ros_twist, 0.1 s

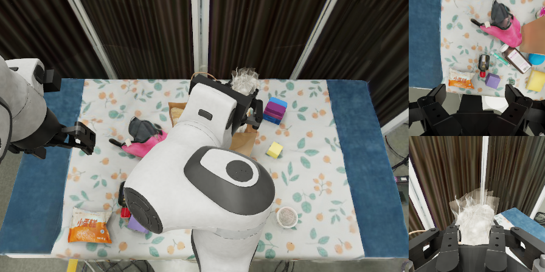R 513 -76 384, 81 -41 -41, -45 -89 0, 31. L 377 267 344, 0 0 -100, 15 -99 0, 85. Camera 200 -25 860, 40 4 -92, 6 -100 -2

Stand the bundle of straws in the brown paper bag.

right_twist: {linear: {x: -0.010, y: -0.016, z: -0.145}, angular: {x: -0.07, y: -0.06, z: -0.02}}
right_gripper: {position: 0.020}
left_twist: {linear: {x: 0.000, y: 0.000, z: 0.000}, angular: {x: 0.00, y: 0.00, z: 0.00}}
left_gripper: {position: 0.085}
